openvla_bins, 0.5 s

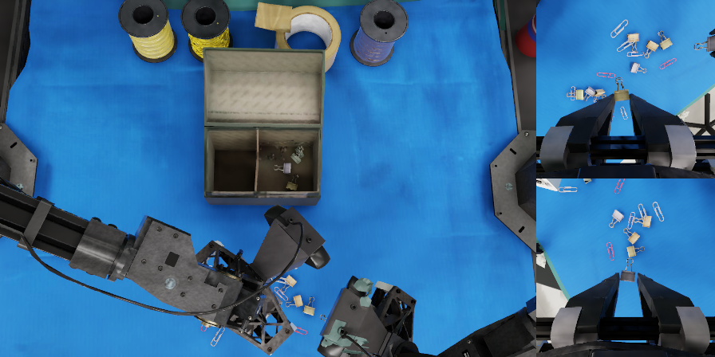R 97 211 675, -46 1 89, 49 -83 27, 16. L -23 163 666, 13 23 96, 68 69 -26, 16. Camera 781, 2 -23 -97

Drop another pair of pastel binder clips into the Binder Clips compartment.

139 75 119 122 118 129 8 132 85 98 137 167 147 0
